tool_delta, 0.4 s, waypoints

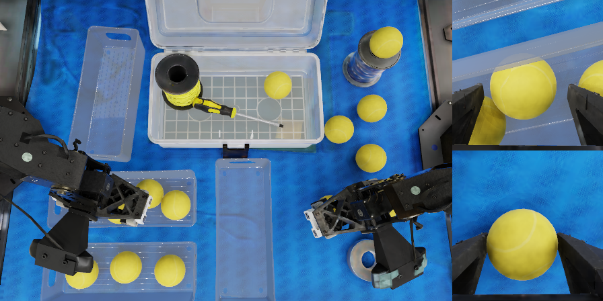R 198 647 22, -16 99 -6, -92 -17 -37, 53. L -197 631 26, -1 98 -18, -97 4 25, 62. Camera 678, 0 98 20, 100 0 0

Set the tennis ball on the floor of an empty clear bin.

R480514452486499508494 L483474419524502453501
